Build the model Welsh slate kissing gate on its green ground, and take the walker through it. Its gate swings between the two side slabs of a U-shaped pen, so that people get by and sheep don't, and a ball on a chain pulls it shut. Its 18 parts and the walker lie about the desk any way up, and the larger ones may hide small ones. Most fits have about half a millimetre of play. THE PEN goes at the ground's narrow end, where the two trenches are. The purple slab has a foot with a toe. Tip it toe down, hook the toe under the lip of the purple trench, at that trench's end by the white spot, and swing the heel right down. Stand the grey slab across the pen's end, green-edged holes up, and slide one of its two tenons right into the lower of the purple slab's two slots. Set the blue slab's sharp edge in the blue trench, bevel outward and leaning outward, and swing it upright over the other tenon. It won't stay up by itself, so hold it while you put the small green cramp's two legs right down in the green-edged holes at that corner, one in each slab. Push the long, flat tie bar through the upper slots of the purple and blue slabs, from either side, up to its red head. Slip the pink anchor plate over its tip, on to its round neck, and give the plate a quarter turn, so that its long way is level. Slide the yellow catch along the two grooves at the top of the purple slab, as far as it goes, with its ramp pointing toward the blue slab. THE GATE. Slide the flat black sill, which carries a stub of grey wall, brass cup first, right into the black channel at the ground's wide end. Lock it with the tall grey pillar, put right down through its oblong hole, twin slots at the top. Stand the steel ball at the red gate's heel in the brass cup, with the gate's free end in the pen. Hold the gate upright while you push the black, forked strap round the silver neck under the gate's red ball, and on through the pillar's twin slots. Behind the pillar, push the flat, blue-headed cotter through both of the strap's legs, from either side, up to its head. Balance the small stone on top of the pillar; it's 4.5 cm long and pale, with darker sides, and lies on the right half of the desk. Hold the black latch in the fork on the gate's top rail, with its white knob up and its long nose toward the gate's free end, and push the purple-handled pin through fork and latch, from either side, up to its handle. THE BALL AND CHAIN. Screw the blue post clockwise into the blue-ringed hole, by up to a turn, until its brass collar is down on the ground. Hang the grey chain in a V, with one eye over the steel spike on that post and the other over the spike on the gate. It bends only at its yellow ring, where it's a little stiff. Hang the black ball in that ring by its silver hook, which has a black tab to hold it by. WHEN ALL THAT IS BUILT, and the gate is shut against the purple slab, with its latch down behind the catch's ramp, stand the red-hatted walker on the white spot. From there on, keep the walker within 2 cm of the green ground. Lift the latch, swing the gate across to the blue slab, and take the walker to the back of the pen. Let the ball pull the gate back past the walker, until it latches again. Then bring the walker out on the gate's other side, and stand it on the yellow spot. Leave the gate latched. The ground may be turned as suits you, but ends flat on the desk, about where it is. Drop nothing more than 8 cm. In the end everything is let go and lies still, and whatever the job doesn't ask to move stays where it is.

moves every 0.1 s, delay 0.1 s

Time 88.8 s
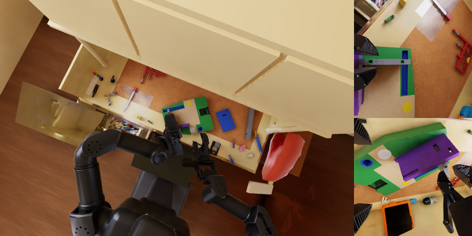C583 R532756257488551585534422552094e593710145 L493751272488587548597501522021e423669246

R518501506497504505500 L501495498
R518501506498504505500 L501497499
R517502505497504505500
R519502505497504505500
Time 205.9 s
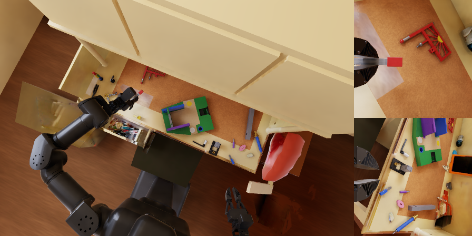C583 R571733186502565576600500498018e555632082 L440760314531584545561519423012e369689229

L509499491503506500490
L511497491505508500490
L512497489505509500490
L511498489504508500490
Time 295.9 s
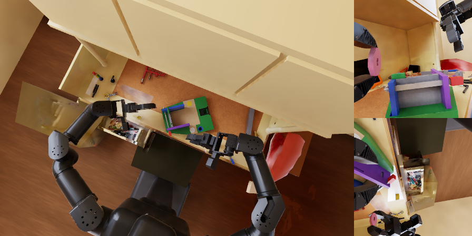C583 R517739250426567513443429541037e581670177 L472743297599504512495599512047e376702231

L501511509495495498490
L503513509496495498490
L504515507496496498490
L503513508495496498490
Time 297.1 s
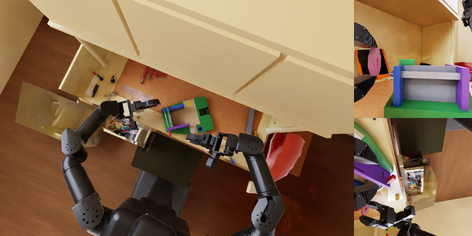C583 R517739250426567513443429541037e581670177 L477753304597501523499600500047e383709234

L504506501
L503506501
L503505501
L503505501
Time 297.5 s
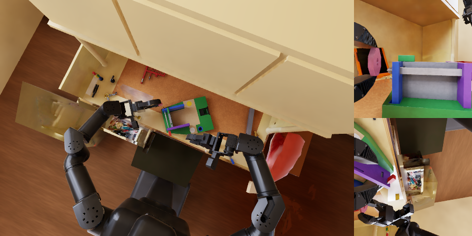C583 R517739250426567513443429541037e581670177 L479755304597501523499600500047e385710235

L502504501
L502504501
L502504500
L502504500
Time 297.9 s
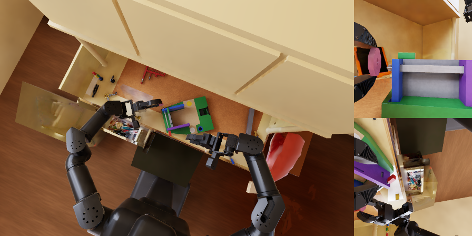C583 R517739250426567513443429541037e581670177 L480757305597501523499600501047e387711235

L502504500
L502503500
L502503500
L502503501
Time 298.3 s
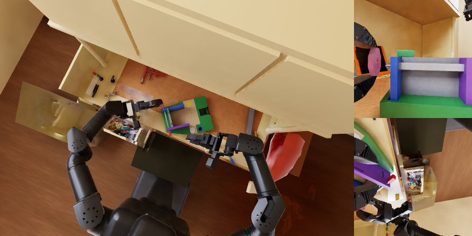C583 R517739250426567513443429541037e581670177 L481757305597501523499600500047e388712235

L502504500
L502504500
L502504500
L502503501
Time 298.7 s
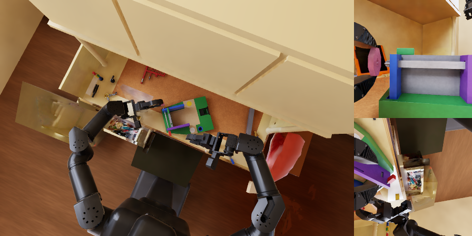C583 R517739250426567513443429541037e581670177 L482758305597501523499600500047e389712236

L501502500
L500502500
hold
hold
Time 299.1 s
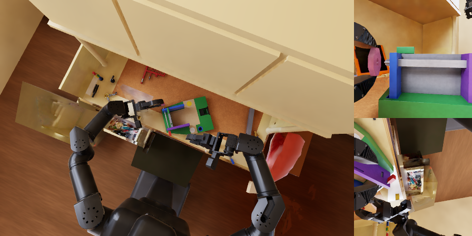C583 R517739250426567513443429541037e581670177 L482759305597501523499600501047e390713236

hold
hold
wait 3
R499501500498503502462
R498502500496507503462
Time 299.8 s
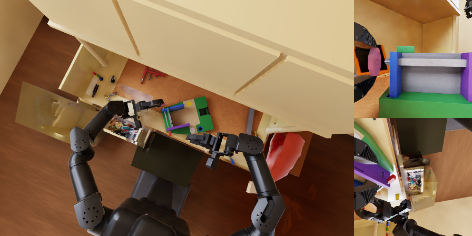C583 R517739250426566513444429542033e582670176 L482759305597501523499600500047e390713236

R497505499493511505472
R496504499492513507491
R495507498491514507500
R494507497490515507500
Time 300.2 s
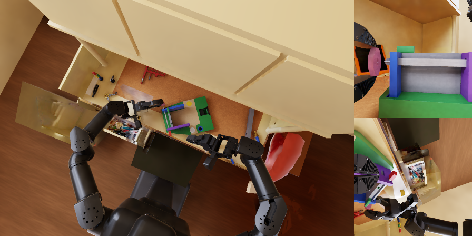C583 R515740250423561520458429557000e585670172 L482759305597501523499600500047e390713236

R492508496490514507500
R492509496491514507500
R490510496491514507500
R489510495490514507500
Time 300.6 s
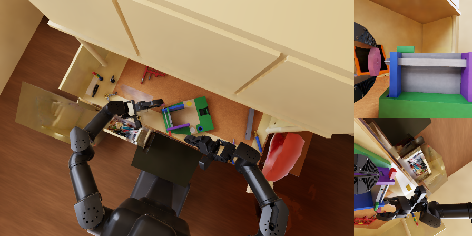C583 R513743250423556529480435573000e588670167 L482759305597501523499600500047e390713236

R489510496491514507500
R489511496492513507500e506507491
R492508496494508505500e505507494
R491507496494508505500
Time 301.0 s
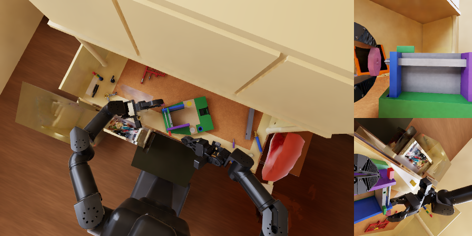C583 R509747249424553537501444583000e590672164 L482759305597501523499600500047e390713236

R491508498493512506500
R492509495494509504500
R492510494494508504500
R491510496493511506500
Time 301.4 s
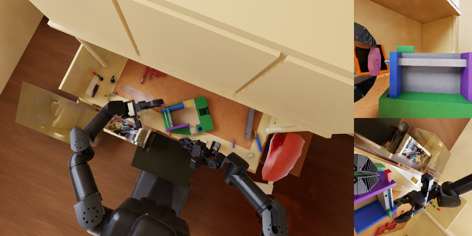C583 R506750249426551544517451586000e591673163 L482759305597501523499600500047e390713236

R491510495494509505500
R491510495493509505500
R491510496492511506500
R491508495494508504500
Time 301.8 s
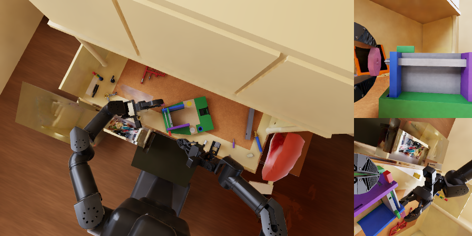C583 R503753248430550550535462586000e591675163 L482759305597501523499600500047e390713236

R491508495494508504500
R491508497493510506500
R491508495494508505500
R492508496495508504500
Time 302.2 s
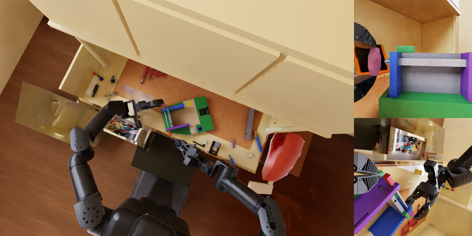C583 R501756247433550556549473583000e591677163 L482759305597501523499600500047e390713236

R492507497494510505500
R491507496493509505500
R491506496494508505500
R492506497494509505500e500512501
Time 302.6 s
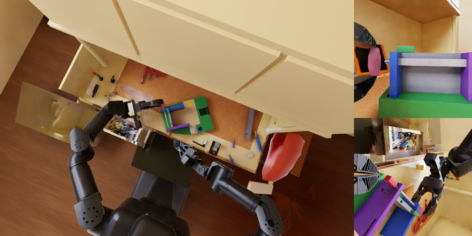C583 R498759246438550561562483577000e591680164 L482759305597501523499600500047e390713236

R493507497494508504500e500512501
R495503498497505503500
R496503499496506503500
R496504499494508504500
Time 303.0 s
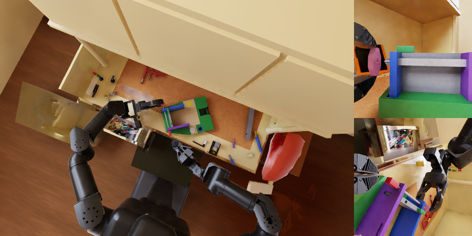C583 R497760246443551564571492570000e591683165 L482759305597501523499600500047e390713236

R494504498495507504500
R495503498496505503500
R495502500496505504500
R496502502497506504500
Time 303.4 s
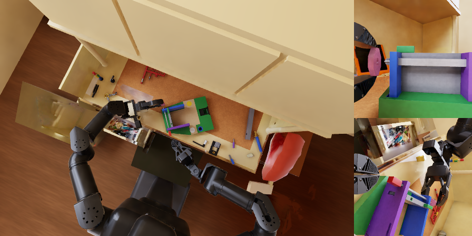C583 R496762246447553566578500563000e590685166 L482759305597501523499600500047e390713236

R496503501497506503500
R495502500496505503500
R495500500497503502500
R497500501
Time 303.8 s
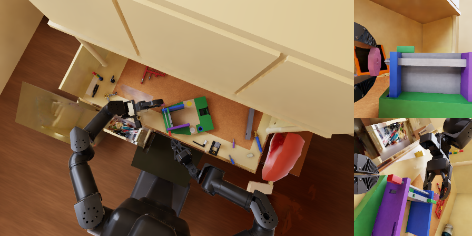C583 R495762247450554568583507556000e589687167 L482759305597501523499600500047e390713236

R497501501499501501500
R498502502
R498502503499501501500
R498501503
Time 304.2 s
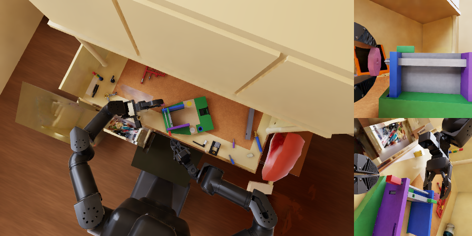C583 R494762247450554568583508554000e589687168 L482759305597501523499600500047e390713236

R498501503500501500500
R499501503500502500500
R499501503
R498501502
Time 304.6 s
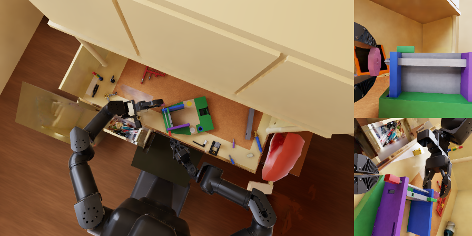C583 R494763248451554569584509553000e588687169 L482759305597501523499600500047e390713236

R499501501
hold
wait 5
R499500503
R499500505
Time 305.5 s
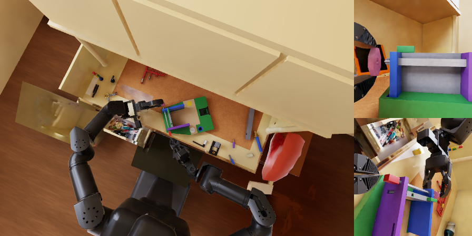C583 R494763249452554569585509553000e588688169 L482759305597501523499600500047e390713236

R499500504
R499500503
R499500503
R499500503
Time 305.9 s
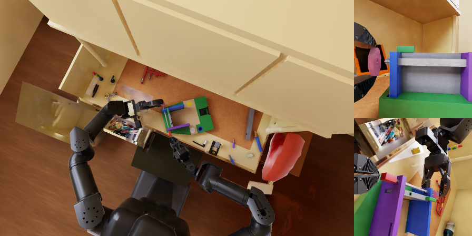C583 R493763250452554569585509552000e587688170 L482759305597501523499600500047e390713236

R499500503
R499500502
R499501502
R499501502
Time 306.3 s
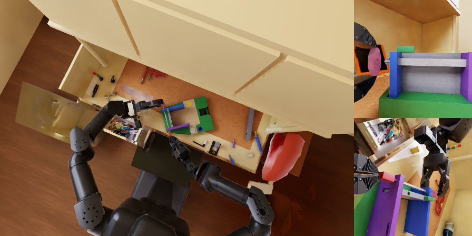C583 R493763252452554569585509552000e587688171 L482759305597501523499600500047e390713236

R499501502
R499500502
hold
R499500501
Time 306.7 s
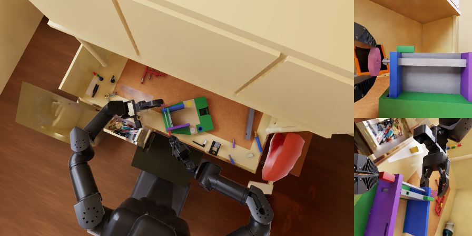C583 R493763253452554569585509552000e586688172 L482759305597501523499600500047e390713236

R499501502
R499501503
R499501502
R500500502
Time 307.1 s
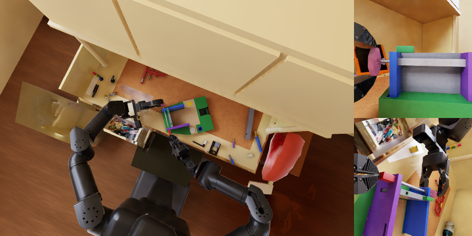C583 R492763253452554569585509553000e586688172 L482759305597501523499600500047e390713236

R500499503
R500499502
R500499502
R501499502
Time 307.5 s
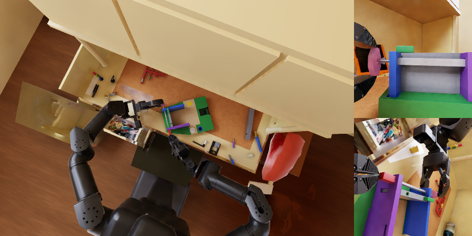C583 R492763253451555568584509553000e586688173 L482759305597501523499600500047e390713236

R501499502
R501499502
R501499502
R501499502
R501499502
R501499502
R501499502
R501499502
R501499502
R501499502
R501499502 L500499499
R501499502 L500498498500499499490
R501499502 L499498498
R501499502 L500500497
R501499502 L500499498
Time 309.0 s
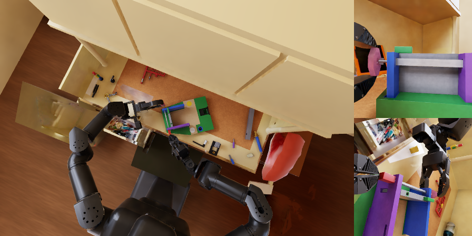C583 R492763253451555568584509553000e586688173 L482759304597500523500600500047e389713235

R501499502 L500499498
R501499502 L500499498
R501499502
R501499502 L500500498
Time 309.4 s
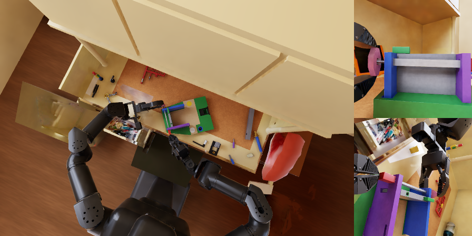C583 R492763253451555568584509553000e586688173 L483759303597500523500600500047e388712235

R501499502 L500500498
R501499502 L500500498
R501499502
R501499502
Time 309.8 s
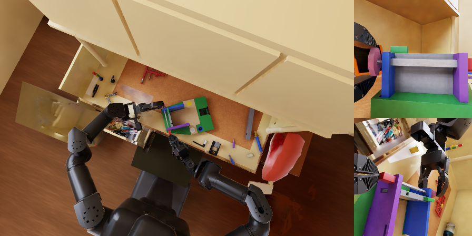C583 R492763253451555568584509553000e586688173 L483759302597500523500600500047e387712234

R501499502
R501499502
R501499501
R501499501
R501499502
R501499502
R501499501
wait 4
L500499498
L500499497
L501500497
L501500497
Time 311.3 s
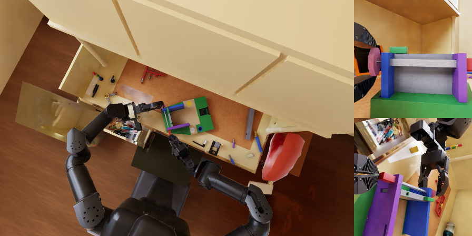C583 R492763254451554568584509553000e586688173 L483759302597500524500600501047e386712234

L501500496
L501500497
L501500496
L501500496
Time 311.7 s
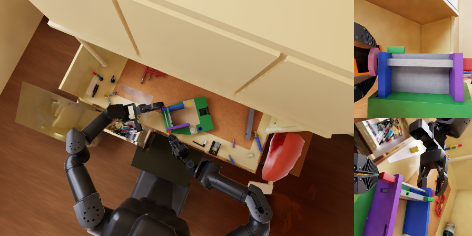C583 R492763254451554568584509553000e585688173 L483759301597500524500600501047e385712233

L501500496
L501500497
L501500497
L501500497
